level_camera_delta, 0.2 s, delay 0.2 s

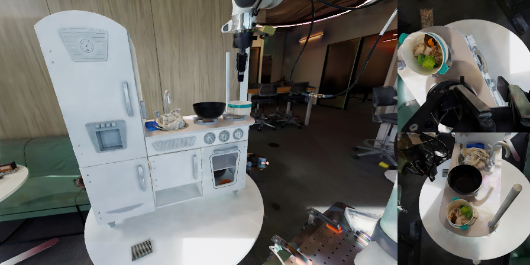R 175 7 705, 2 99 16, -18 16 -97, 54. Camera 220, -1 32 95, 100 4 0

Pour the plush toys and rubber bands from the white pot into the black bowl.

R513537571492485459487
